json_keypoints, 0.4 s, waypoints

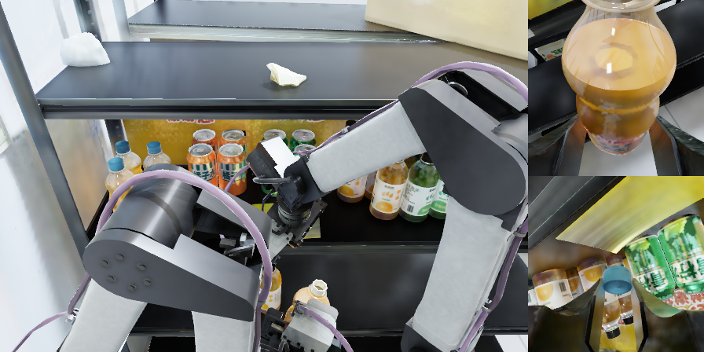R 342 -85 364, 60 -7 -80, 52 79 32, 27. L 110 -60 285, 92 -35 -19, -39 -90 -18, 61. Camera -243 1 862, 81 -1 -59, -1 -100 0
{"right": {"points": [270.3, -77.1, 460.1, 329.6, -103.8, 356.6, 354.0, -66.9, 371.5]}, "left": {"points": [0.6, -17.8, 308.7, 94.9, -96.5, 278.0, 126.1, -23.5, 292.8]}}

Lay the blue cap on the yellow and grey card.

{"right": {"points": [271.8, -79.3, 450.0, 341.3, -99.5, 353.8, 351.7, -83.6, 360.1]}, "left": {"points": [0.7, -17.8, 309.0, 102.6, -78.4, 281.8, 118.3, -41.8, 289.2]}}
